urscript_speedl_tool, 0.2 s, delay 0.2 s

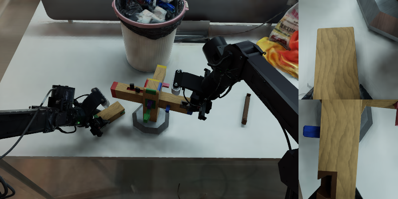R 139 575 394, -35 93 9, 25 0 97, 32. L -149 690 418, 55 71 44, 63 -1 -77, 44. Camera 716, 2 81 58, 100 -2 0

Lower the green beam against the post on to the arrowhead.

speedl(in_tool([0.000, 0.000, 0.000, 0.00, 0.00, 0.00]), a=5) # right
rq_move(203) # right
speedl(in_tool([0.011, 0.003, -0.010, -0.02, 0.02, -0.02]), a=5) # left
rq_move(167) # left
